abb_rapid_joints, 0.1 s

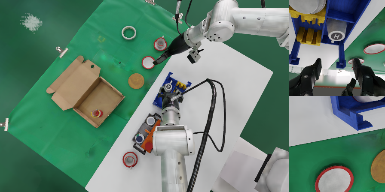R joints 59 43 -146 69 67 -49 -66, 517 -236 127, 40 24 -89, 10 95 30, 107. L joints -50 -19 152 -84 -50 48 112, 375 -126 135, 22 -60 -77, 94 35 0, 54. Camera 402 84 886, 8 -13 -99, -83 -55 0
T_ROB_R: MoveAbsJ [59.2,42.7,-145.9,69.0,66.8,-48.6,-65.9], vmax, fine, tool0;
T_ROB_R: g_MoveTo 107.4;
T_ROB_L: MoveAbsJ [-49.6,-19.2,152.3,-84.3,-50.4,48.0,111.8], vmax, fine, tool0;
T_ROB_L: g_MoveTo 54.0;

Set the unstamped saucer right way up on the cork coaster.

T_ROB_R: MoveAbsJ [58.9,39.7,-149.9,73.3,51.9,-48.3,-55.3], vmax, fine, tool0;
T_ROB_R: g_MoveTo 107.5;
T_ROB_L: g_MoveTo 56.0;
